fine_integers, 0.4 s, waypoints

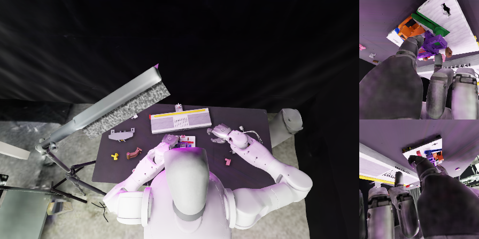R 412 -158 122, 10 31 -95, -89 -40 -22, 27, tips -44 -78 198, -43 -112 198, -26 -79 97, -5 -80 91, 14 -85 82. L 371 52 52, 2 -26 -96, 100 2 1, 37, tips -44 79 194, -45 128 195, -22 83 95, -3 85 90, 15 90 78. Camera 7 29 1301, 40 1 -91, 1 -100 -1
41152,-15774,12214,-23884,15005,1207,2669,-4411,-7755,19761,-4282,-11248,19786,-2553,-7870,9701,-453,-8043,9080,1398,-8472,8178,37141,5183,5166,20484,20969,-2642,3671,-4447,7931,19383,-4469,12837,19485,-2219,8325,9540,-312,8499,8966,1540,8989,7810

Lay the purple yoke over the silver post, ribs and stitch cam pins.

41155,-15779,12199,-23890,15003,1205,2869,-4373,-7842,19734,-4271,-11210,19775,-2552,-7868,9703,-451,-8039,9084,1398,-8472,8178,37086,5125,4562,20504,20953,-2626,0,-4447,7928,19383,-4463,12822,19482,-2222,8330,9533,-311,8499,8966,1540,8989,7810
